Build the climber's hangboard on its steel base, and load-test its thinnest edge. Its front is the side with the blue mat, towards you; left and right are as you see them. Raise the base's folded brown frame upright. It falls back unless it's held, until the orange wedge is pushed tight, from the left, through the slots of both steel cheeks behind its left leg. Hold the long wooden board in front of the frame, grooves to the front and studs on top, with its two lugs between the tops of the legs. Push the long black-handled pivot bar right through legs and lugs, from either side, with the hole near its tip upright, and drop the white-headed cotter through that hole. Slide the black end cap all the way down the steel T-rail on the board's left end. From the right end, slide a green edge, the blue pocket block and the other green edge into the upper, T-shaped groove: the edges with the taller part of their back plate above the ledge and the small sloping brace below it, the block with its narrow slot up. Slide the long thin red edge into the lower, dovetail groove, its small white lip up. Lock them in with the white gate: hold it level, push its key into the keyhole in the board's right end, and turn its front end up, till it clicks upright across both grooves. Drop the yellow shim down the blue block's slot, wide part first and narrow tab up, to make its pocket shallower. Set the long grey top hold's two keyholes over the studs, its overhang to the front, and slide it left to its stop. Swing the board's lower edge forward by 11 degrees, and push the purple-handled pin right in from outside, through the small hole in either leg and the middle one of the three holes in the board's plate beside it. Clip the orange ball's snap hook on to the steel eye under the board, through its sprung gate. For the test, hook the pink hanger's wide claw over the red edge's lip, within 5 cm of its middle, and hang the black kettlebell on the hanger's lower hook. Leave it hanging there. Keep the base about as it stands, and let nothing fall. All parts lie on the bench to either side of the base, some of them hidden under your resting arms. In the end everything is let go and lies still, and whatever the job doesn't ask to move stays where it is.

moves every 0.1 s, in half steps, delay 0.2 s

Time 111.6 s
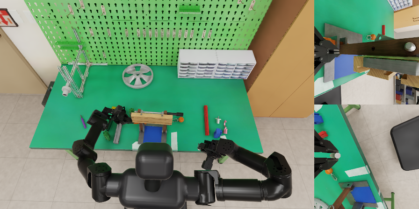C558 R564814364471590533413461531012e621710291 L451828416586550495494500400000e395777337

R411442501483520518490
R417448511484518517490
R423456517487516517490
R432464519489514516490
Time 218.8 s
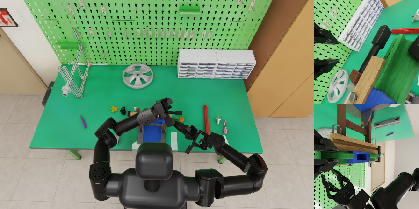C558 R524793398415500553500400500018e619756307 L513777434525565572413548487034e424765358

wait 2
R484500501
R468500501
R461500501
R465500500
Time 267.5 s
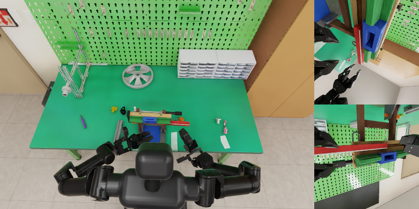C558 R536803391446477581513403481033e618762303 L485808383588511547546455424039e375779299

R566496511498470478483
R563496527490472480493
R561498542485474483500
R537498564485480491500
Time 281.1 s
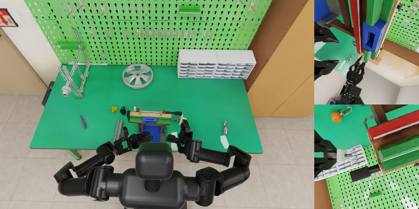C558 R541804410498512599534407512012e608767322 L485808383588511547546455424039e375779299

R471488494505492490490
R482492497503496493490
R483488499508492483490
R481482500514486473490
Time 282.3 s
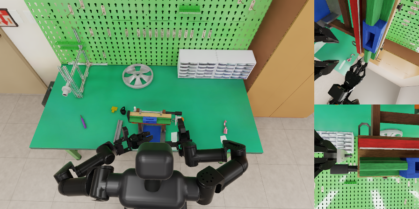C558 R533798409483499599500400499012e605761331 L485808383588511547546455424039e375779299

R490500499
R486500499
R483500499
R488500500
R490500499
R491500501
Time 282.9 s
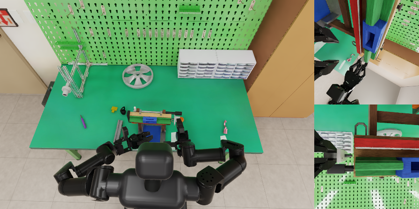C558 R530798409483499599500400499012e603762332 L485808383588511547546455424039e375779299

R490502499
R490500499
R493500500
hold
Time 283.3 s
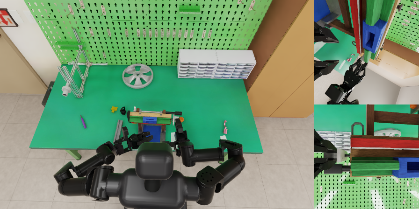C558 R529798409483499599500400499012e602763333 L485808383588511547546455424039e375779299

hold
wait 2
R496500500
R493500500
R491500501
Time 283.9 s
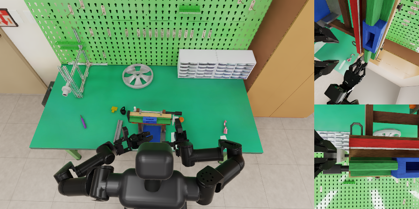C558 R528798409483499599500400499012e601764334 L485808383588511547546455424039e375779299

R490500499
R493500500
hold
hold
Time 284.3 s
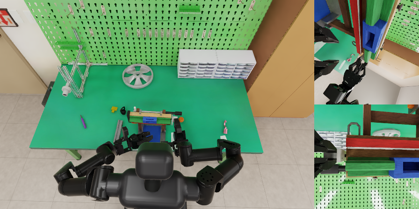C558 R526798409483499599500400499012e600764334 L485808383588511547546455424039e375779299

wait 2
R497500499
R494500501
R491500501
R491500501
R496500500
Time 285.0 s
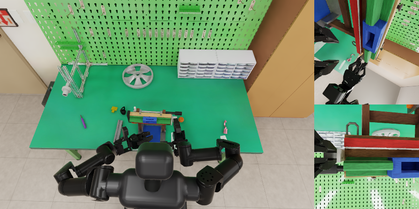C558 R525798409483499599500400499012e599765335 L485808383588511547546455424039e375779299

hold
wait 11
R497500499486500499490
R497500499472500501490
R496498500466500502490
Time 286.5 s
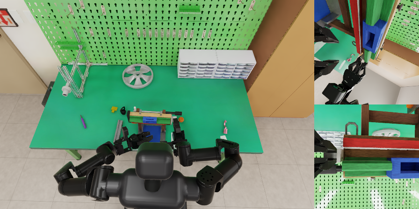C558 R525798409483500599500400500012e599765335 L485808383588511547546455424039e375779299

R497498499466500502490
R497498499466500502490
R497498499466500502490
R497496499466500502490
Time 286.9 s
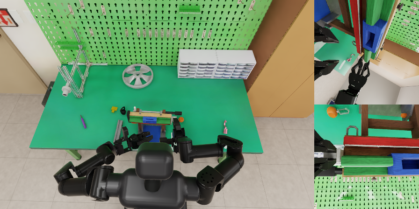C558 R525798409484522596501403523012e600759337 L485808383588511547546455424039e375779299

R497496499467498504490
R497498499469498503490
R497498499468500501490e502442515
R497498499466500502490e499438517
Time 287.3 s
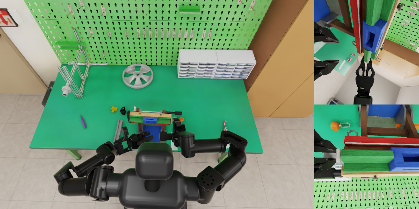C558 R525798409484544588502411545012e602751339 L485808383588511547546455424039e375779299

R498496501466498502490
R498496501468498501490
R497498499468500501490
R497498499482500502490
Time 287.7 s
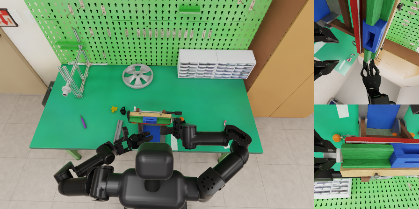C558 R525798409483564575503424565012e602741342 L485808383588511547546455424039e375779299

hold
hold
hold
R497500499498498501514
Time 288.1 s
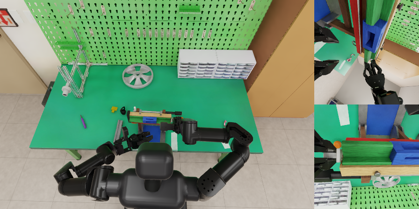C558 R525798409483572568504432573012e601737342 L485808383588511547546455424039e375779299

R497500499498498501510
R500500500500500500508
R507500500
R503500501
hold
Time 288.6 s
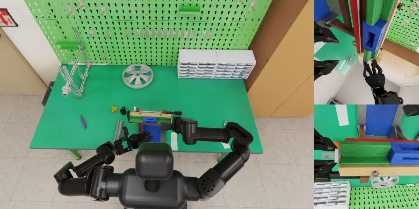C558 R524798409482572567504432573020e601736342 L485808383588511547546455424039e375779299

hold
R505488490
R507474477
R507464472
R508462474
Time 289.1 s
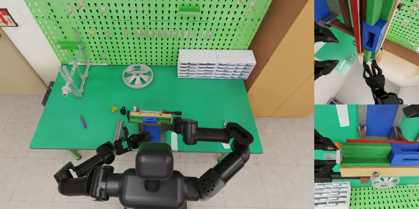C558 R525797407482572567503433574020e602736342 L485808383588511547546455424039e375779299

R507478481491500512506e527472472
R508494490482502525506e542476453
R521498499480506529509
R518504496477504528506
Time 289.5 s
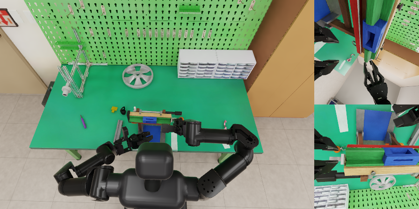C558 R525793401477574562507437577023e606733338 L485808383588511547546455424039e375779299

R517506494476504529509
R517508494476504529507
R516508492476504529509
R515508493477504531507
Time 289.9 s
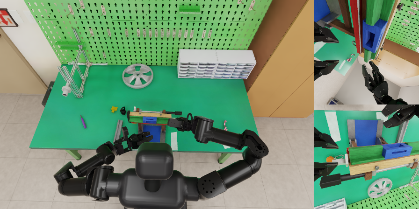C558 R526794400461577550519454587033e614733327 L485808383588511547546455424039e375779299

R514508496477504531509
R516510495476504529507
R512508497476504529509
R512508500476504529506
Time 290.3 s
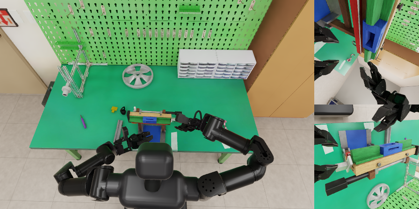C558 R528795398444574537528475593043e618735320 L485808383588511547546455424039e375779299

R513510502476504529509
R512512504474504530507
R512512504474504530505
R509512506476504529500
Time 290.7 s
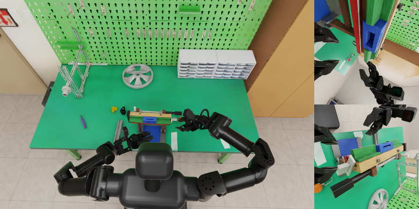C558 R529795397429566525532498595053e619738317 L485808383588511547546455424039e375779299

R507512507476502529500
R506514510475502527500
R508514514475502527500
R504512514474502530500
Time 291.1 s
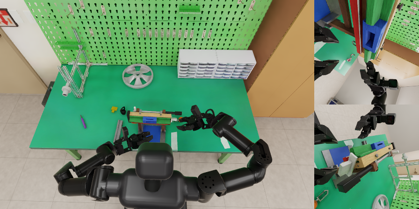C558 R530796398416553516531522592055e618741318 L485808383588511547546455424039e375779299

R505512516474502530500
R503514517476502529500
R504514518476502529500
R503514517473502528500
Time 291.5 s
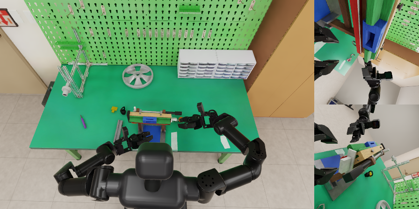C558 R531797401407535508524544586055e615745323 L485808383588511547546455424039e375779299

R503514517476502526500e475540525
R502512515480502524500e477538519
R501508513484502519500
R500510512484502517500
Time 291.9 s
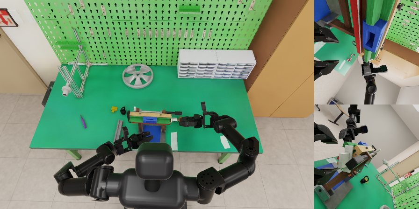C558 R532798405401514505513563576055e610751328 L485808383588511547546455424039e375779299

R499504514482502520500
R500508512484500519500
R500506507492500510500
R499504503
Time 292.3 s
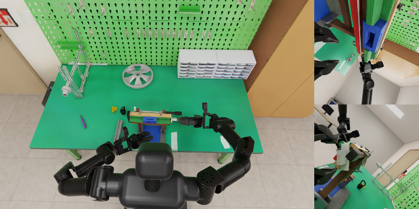C558 R532799407400503504505572569055e607755331 L485808383588511547546455424039e375779299

hold
hold
R484502501
R472502501501502502500
R467500499
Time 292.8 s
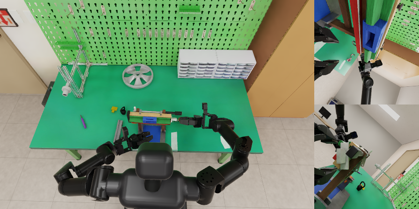C558 R532799408400500505503574568055e605757333 L485808383588511547546455424039e375779299

R474502500
R481500500
R486500499
R486498499
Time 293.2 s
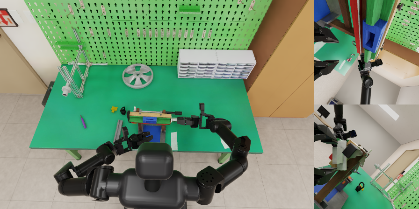C558 R527800408400500505503573568055e605758333 L485808383588511547546455424039e375779299

R484498501
R482498502
R484500501
R490500499503500501471
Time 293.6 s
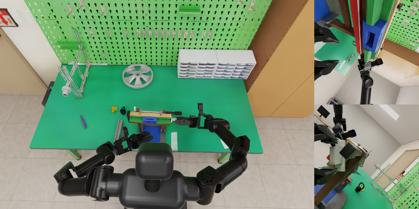C558 R524800408400500505503573568055e604758333 L485808383588511547546455424039e375779299

R496500500503500501471
R498500501500500500479
R500500500500500500488
R499500498500500500488
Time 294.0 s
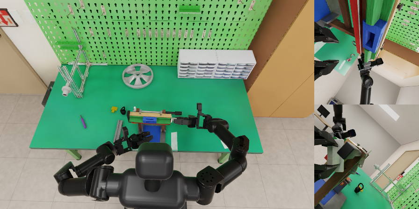C558 R523800408400499505503573569039e604759334 L485808383588511547546455424039e375779299

R499500498500500500488
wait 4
R497500499486498499490
R497498499472498501490
R497498499469498500490
R496498500469498500490
R496498500468498501490
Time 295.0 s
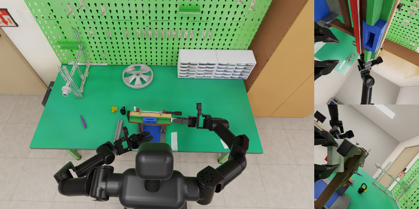C558 R523799408400499505502581559040e603758335 L485808383588511547546455424039e375779299

R496498500468498501490
R496498500468498501490
R496498500468500501490
R496498500471500499490
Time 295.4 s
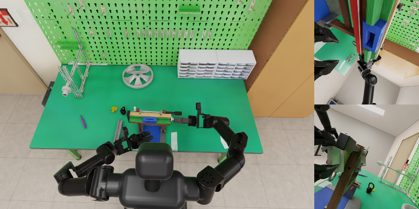C558 R523799408400499505501592538040e601757338 L485808383588511547546455424039e375779299

R496498500474498500490
R496498500479498501490
R496500500483500499490
R496500500483500499490
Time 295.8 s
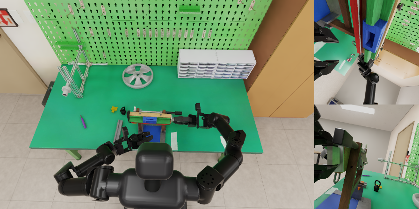C558 R523799407400500505500599517040e597756342 L485808383588511547546455424039e375779299

R496500500484498501490
R496500500484498501490
R496500500483500499490
R496500500490500499490
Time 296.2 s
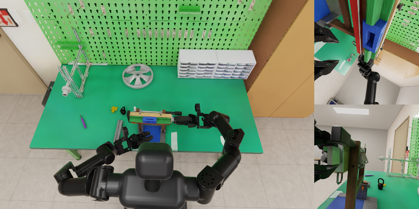C558 R523798407400500505500600506040e595756343 L485808383588511547546455424039e375779299

hold
hold
hold
hold
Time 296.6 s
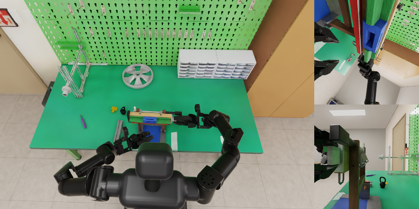C558 R523798407400500505500600500040e594756344 L485808383588511547546455424039e375778299

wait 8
R496500500500498500515 L477510516499496506500
R496500500500498500515 L454522533499490510500
R497500499500500500512 L439528547498488513500
R504498502 L461516529498492508500
R520500502 L461516529499492510500
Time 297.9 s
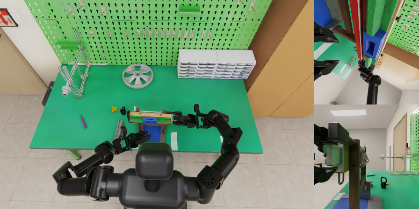C558 R521799407400500504500600500051e593756345 L480811387585515550551456426039e374777299

R533500501 L452522537499490510500
R542500500 L439528547498488513500
R529500501 L459518530498492508500
R527500502 L461516529501492509500
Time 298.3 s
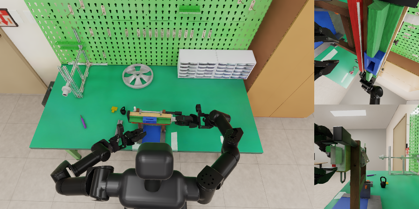C558 R526798407400500504500600500053e594755345 L471815394581521555558459430039e372775300

R534498498 L451522535499488510500
R539500499 L438526545498486513500
R527500502 L459516530498492508500
R510500501 L461514531499492510500
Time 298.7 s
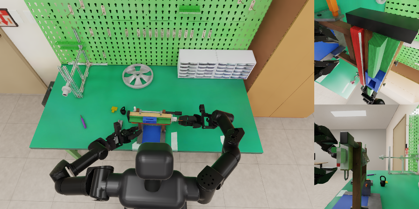C558 R532798407400500504500600500053e595754344 L463820400575526560566462435039e372773301

L450522538500490512500
L438524545498488513500
L461516529498492508500
L462514530500492507500e506508501
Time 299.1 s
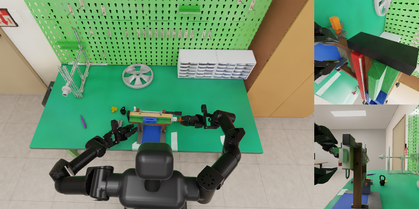C558 R534799407400500504500600500053e595754344 L452825407568533565573467440039e372773302

L450522538499488510500e507510503
L440526544498486513500
L463514527500492507500
L464512529500492507500
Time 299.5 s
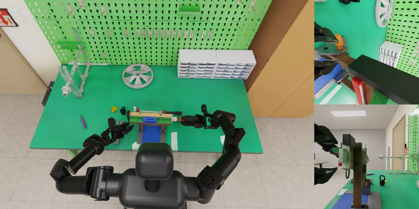C558 R534798407400500504500600500053e595754344 L445829413562538569578471445039e372774303

L452520537499490510500
L441524546498488513500
L464516529500492507500
L464514529500492507505
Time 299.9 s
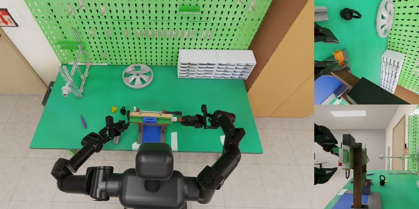C558 R534798407400500504500600500053e595754344 L436832420555542572583475451039e373774305

L453522534499490510505
L442526543498486513500
L464516529498492508500
L466514528500492507500
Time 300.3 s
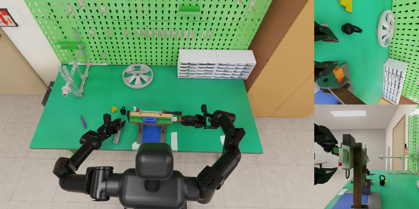C558 R534798407400500504500600500053e595754344 L425838427546547576589482458044e375776308

L452520537499490510500
L444526542497488511500
L464514529500492507500
L466514528500492507500
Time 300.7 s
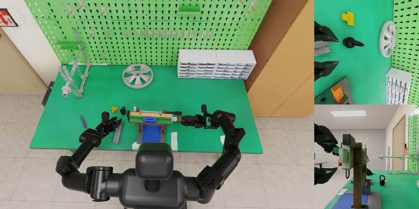C558 R534798407400500504500600500053e595754344 L418841432539550577592486463044e377777311

L454522535499490510500
L447522540497488511500
L466512528497492507500
L472510524499494506500
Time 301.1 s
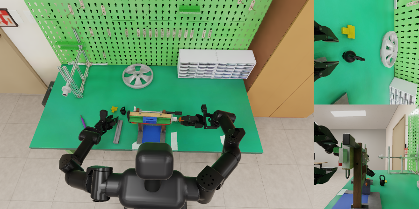C558 R534798407400500504500600500053e595754344 L409845439530553579595492469044e380779316

L471512525500494507500
L473512521500494504500
L480506517500496504500
L482506513
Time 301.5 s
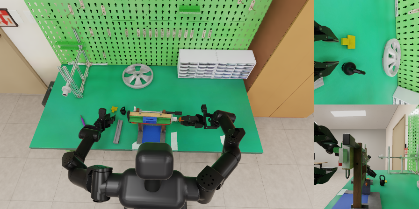C558 R534798407400500504500600500053e595754344 L402848443524555580596496474044e383780320

L488506512499496503500
L488506512
L490504511499498503500
L487504510
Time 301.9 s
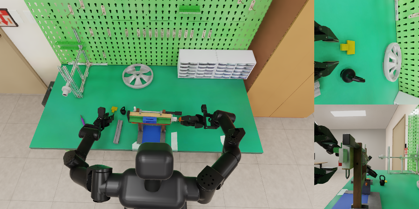C558 R534798407400500504500600500053e595754344 L399850446521556580597498476044e385780322

L489504509499498503500
L494502506
hold
hold
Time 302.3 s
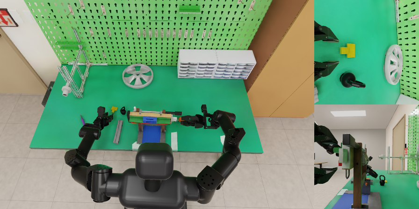C558 R534798407400500504500600500053e595754344 L397851447519556580597500478044e386780324

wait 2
L502516522503498501500
L507530545
L515530547503500498500
L510518543
